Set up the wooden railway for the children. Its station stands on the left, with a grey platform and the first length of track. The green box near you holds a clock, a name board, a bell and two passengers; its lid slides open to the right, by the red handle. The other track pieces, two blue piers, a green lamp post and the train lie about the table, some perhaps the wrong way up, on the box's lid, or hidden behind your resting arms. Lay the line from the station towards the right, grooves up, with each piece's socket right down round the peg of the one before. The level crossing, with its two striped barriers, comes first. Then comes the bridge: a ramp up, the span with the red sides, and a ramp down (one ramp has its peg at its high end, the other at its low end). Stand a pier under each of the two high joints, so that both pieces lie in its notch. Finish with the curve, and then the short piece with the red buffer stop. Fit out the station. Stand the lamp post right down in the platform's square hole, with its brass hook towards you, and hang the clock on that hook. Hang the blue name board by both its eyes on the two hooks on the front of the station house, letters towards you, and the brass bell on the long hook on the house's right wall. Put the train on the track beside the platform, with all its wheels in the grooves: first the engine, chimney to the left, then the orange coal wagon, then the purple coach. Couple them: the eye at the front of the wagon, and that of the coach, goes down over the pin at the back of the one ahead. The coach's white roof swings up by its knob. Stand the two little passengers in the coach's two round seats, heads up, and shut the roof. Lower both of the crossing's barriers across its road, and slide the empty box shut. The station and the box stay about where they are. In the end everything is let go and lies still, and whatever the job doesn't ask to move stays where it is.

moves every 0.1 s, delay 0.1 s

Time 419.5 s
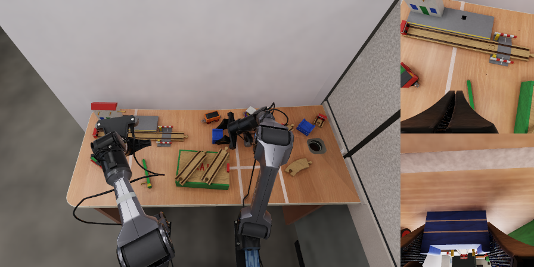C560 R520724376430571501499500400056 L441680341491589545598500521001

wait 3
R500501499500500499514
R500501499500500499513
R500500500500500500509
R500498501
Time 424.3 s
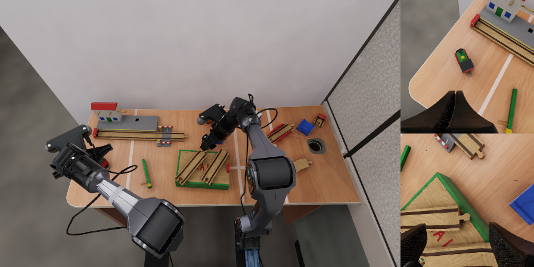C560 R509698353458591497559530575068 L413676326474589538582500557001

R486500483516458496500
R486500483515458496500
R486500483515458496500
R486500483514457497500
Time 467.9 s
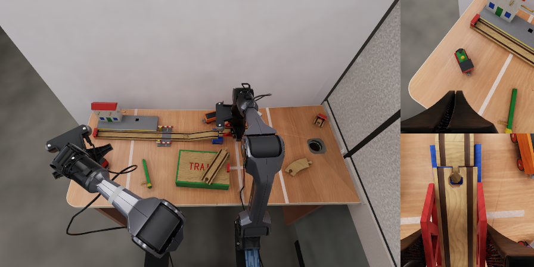C560 R538712376499600500502500600049 L413676326474589538582500557001

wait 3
R499503499
R499506499
R499506499
R499505499
R499504499
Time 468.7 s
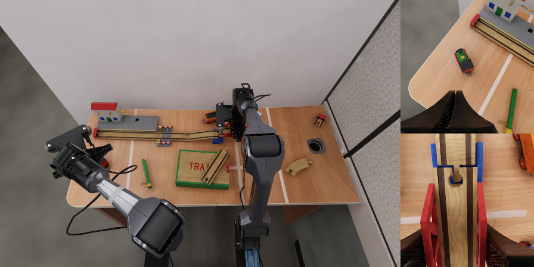C560 R538713375500600499503501600049 L413676326474589538582500557001

R500503499
R500503499
R500503499
R500503500
R500501500
hold
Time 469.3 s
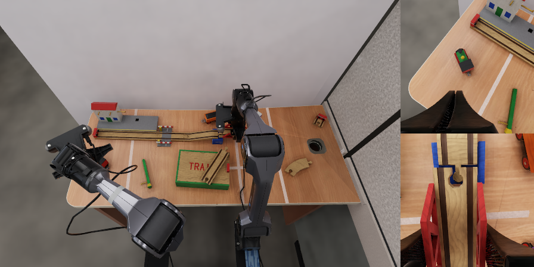C560 R538713375500600499503501600049 L413676326474589538582500557001

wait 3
R499500501
R498500502
R499500502
hold
hold
R500499502
R500499502
R500499502
R500499502
hold
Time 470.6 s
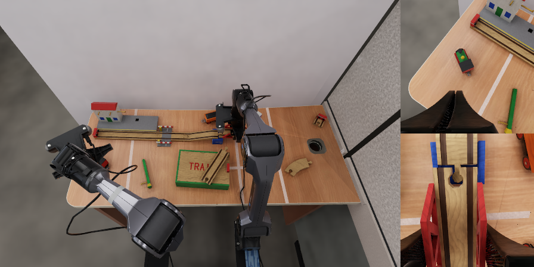C560 R538714375500600499503501600049 L413676326474589538582500557001

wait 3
R499501500
R498502499
R499502499
hold
R499503499
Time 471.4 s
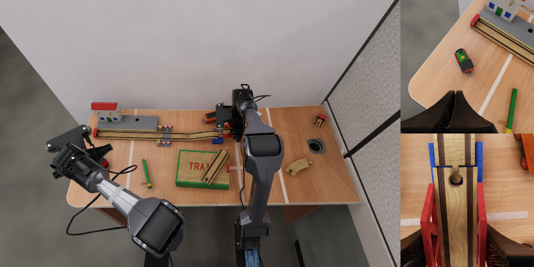C560 R538714376500600499503501600049 L413676326474589538582500557001

R500505498
R499507498
R499508498
R499509498
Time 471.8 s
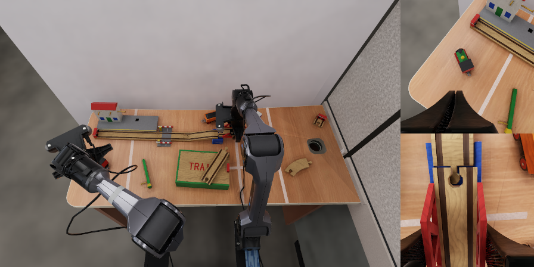C560 R538715376500600500503500600049 L413676326474589538582500557001

R500511497
R500511497
R500510497
R500510498
R500510497
R500510497
R500510498
R499510498
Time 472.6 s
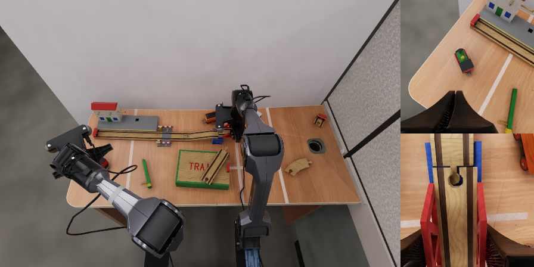C560 R538715376500600500503500600049 L413676326474589538582500557001

R499509498
R499509497
R499509497
R499509498
R499509498
R499508497
R499508497
R499508498
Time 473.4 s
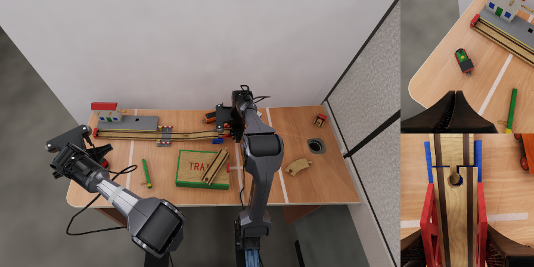C560 R538715376500600501503499600049 L413676326474589538582500557001

R499507498
R499507497
R499507498
R499507498
R499507498
R499507498
R499507498
R499507498
R499502497
R499496497
R501492497
R502488497
R502489499
R501490499
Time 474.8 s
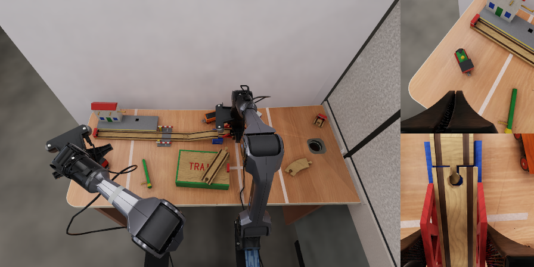C560 R538715376500600501503499600049 L413676327474589538582500557001

R501491499
R501491499
R500491499
R500492499
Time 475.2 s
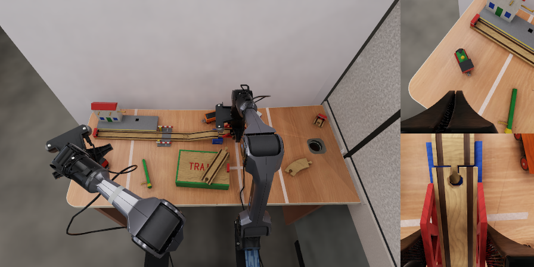C560 R538714376500600500503500600049 L413676327474589538582500557001

R500494500
R500496500
R500496501
R500497501
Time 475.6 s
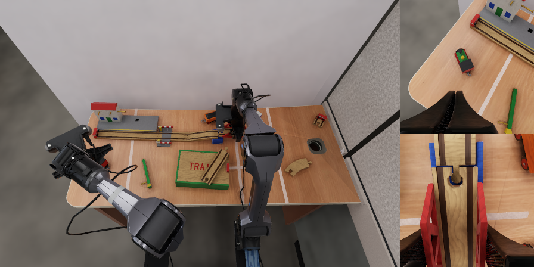C560 R538714375500600499503501600049 L413676327474589538582500557001

R500498500
hold
hold
hold
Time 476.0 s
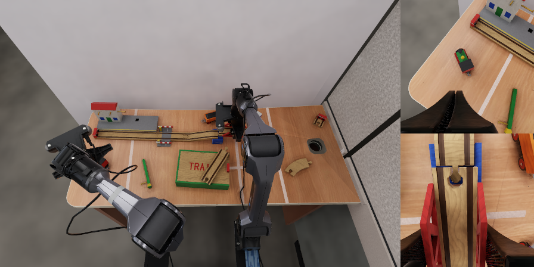C560 R538713376500600500503500600049 L413676327474589538582500557001

hold
R500500500500500499490
R500500499501499497490
R499502499501499496490
R499504499500499496490
R499505500
R499504500
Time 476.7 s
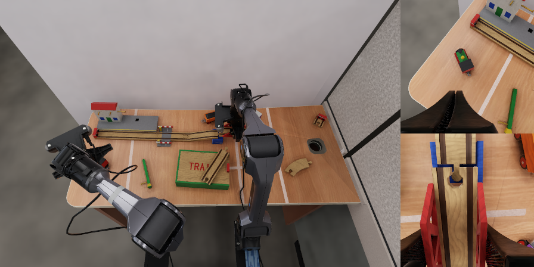C560 R538712375503600500502500600049 L413676327474589538582500557001

R500504500
R500504500
R500504500
R500505500
R500504500
R500504499
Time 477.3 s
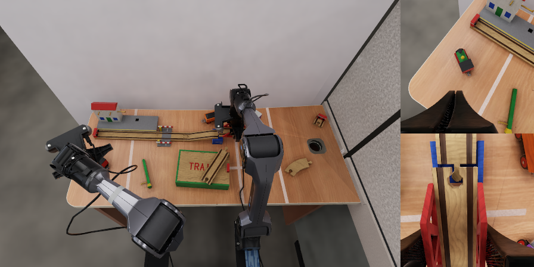C560 R538713375504600500502500600049 L413676327474589538582500557001

R500503499
R500503500
R500502500
hold
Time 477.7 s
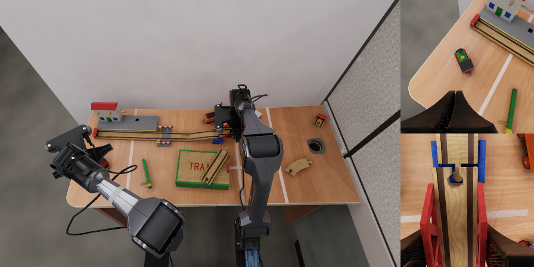C560 R538713375504600500502500600049 L413676327474589538582500557001

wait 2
R499500501
R498501502
R499501502
R499500502
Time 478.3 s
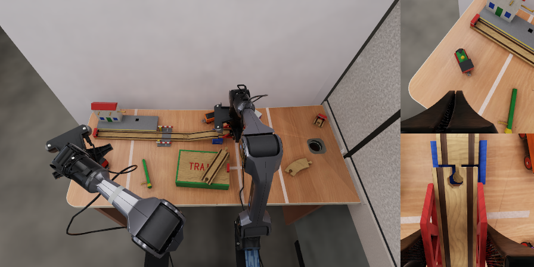C560 R538714375504600499502501600049 L413676327474589538582500557001

R500499503
R500498503
R500498502
R500498503
R500498502
R500498502
hold
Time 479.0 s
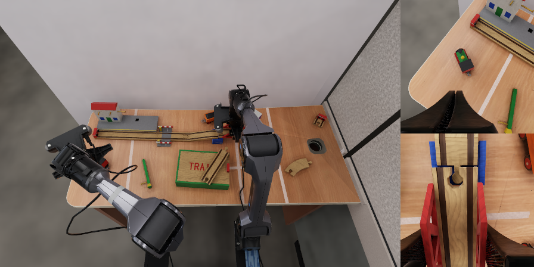C560 R538714375504600499502501600049 L413676327474589538582500557001

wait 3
R499501500
R499502500
R499504500
R499505499
R499507499
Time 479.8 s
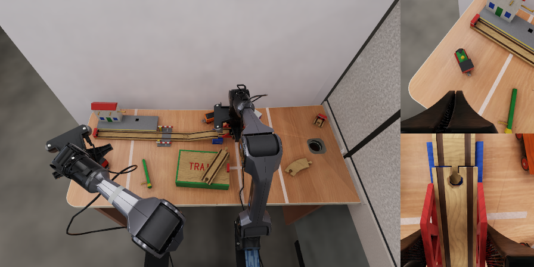C560 R538714376504600500502500600049 L413676327474589538582500557001

R499508498
R500510497
R500512496
R500511495
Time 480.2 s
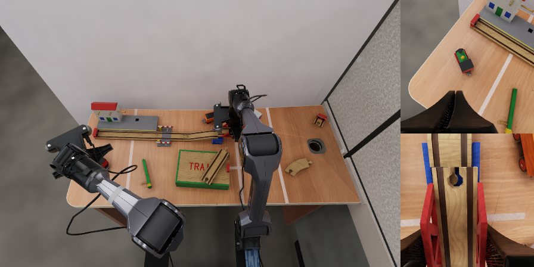C560 R537715377504600501502499600049 L413676327474589538582500557001

R500510496
R500510496
R500511495
R500510495
R500510496
R500510496
R500510496
R500510496
R500510496
R500510496
R500510496
R500510496
R500504496
R500499496
R502495496
R503491495
R503491497
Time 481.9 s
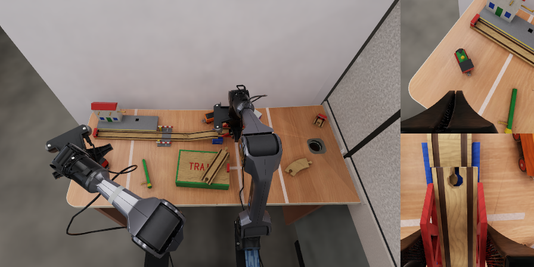C560 R537715377504600501502499600049 L413676327474589538582500557001

R501492497
R501493498
R501493498
R501493498
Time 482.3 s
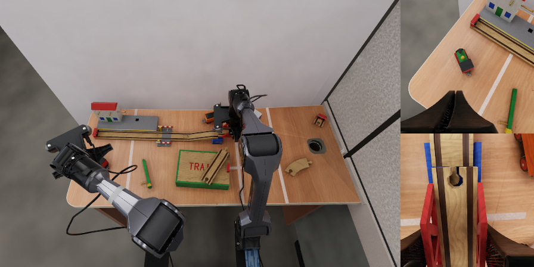C560 R537714376504600500502499600049 L413676327474589538582500557001

R501493498
R501494499
R501495500
R500497500
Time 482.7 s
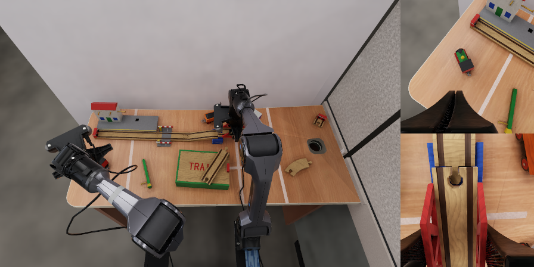C560 R538714376504600500502500600049 L413676327474589538582500557001

R500498500
hold
hold
hold
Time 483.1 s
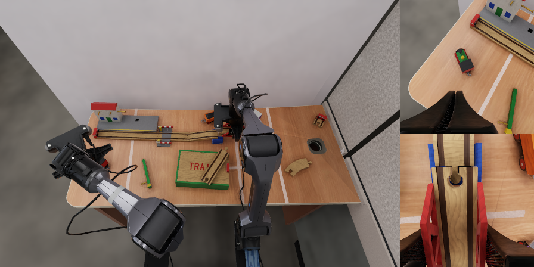C560 R538713376504600500502500600049 L413676327474589538582500557001

hold
R500502499
R500504498
R500504498
R500504499
R500503499
R500503500
R500503500
R500503500
R500502499
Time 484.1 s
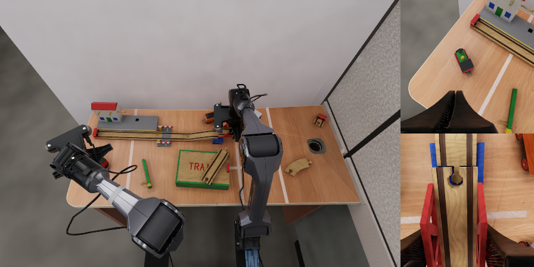C560 R538713375504600499502501600049 L413676327474589538582500557001

hold
hold
hold
hold
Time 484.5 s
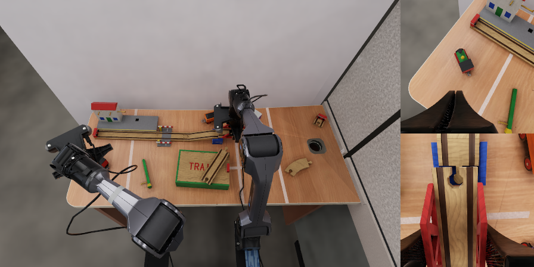C560 R538714375504600499502501600049 L413676327474589538582500557001

R500501502
R500501502
R500501502
R500501502
R500501502
R500501502
R500501502
R500501502
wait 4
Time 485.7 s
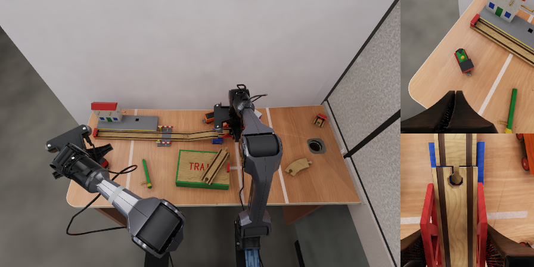C560 R538714375504600500502500600049 L413676327474589538582500557001

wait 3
R500501500
R500503500
R500505500
R500506499
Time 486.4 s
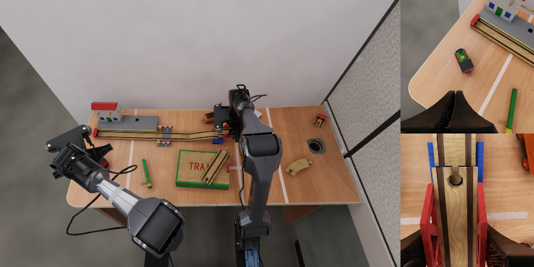C560 R538714376504600500502500600049 L413676327474589538582500557001

R500506498
R500507497
R500509496
R500511496
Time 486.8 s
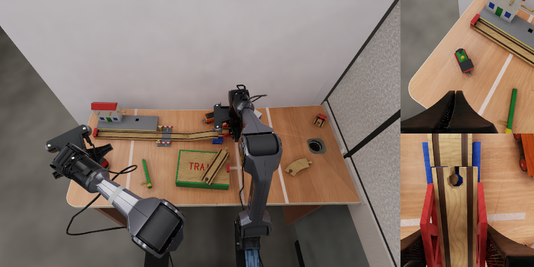C560 R538715377504600501501499600049 L413676327474589538582500557001

R500511496
R500511496
R500510496
R500510495
R500511495
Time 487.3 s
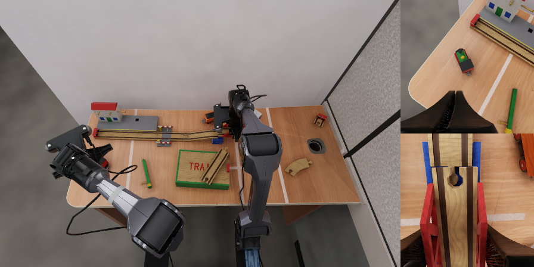C560 R538715377504600501501499600049 L413676327474589538582500557001

R500510496
R500510496
R500510495
R500510496
R500510496
R500510496
R500510496
R500509496
R500510496
R500510496
R500504496
R500499495
R501495495
R503491495
R503491497
R502492497
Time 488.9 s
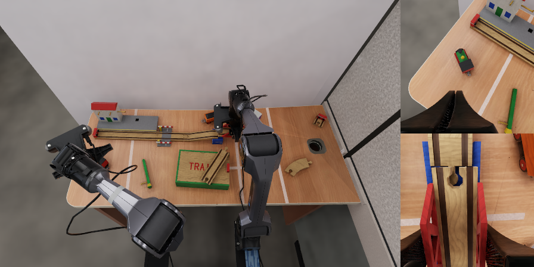C560 R538715377504600501501499600049 L413676327474589538582500557001

R501493498
R500493498
R500493498
R500493498
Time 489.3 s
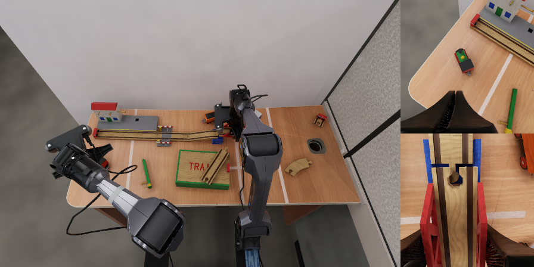C560 R538714376504600501501499600049 L413676327474589538582500557001

R500495498
R500495499
R500496500
R500497500
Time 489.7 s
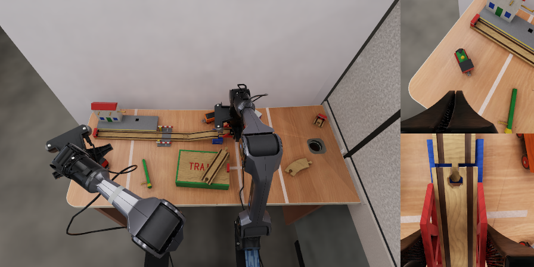C560 R538714376504600499501501600049 L413676327474589538582500557001

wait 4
R499502499
R498504499
R498503499
R498503499
R498503499
R498503499
R498503499
R498503499
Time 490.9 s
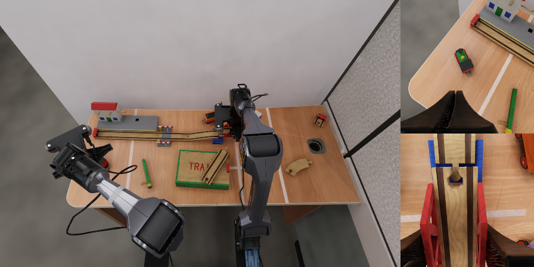C560 R538713376504600500501500600049 L413676327474589538582500557001

R499502499
hold
hold
hold
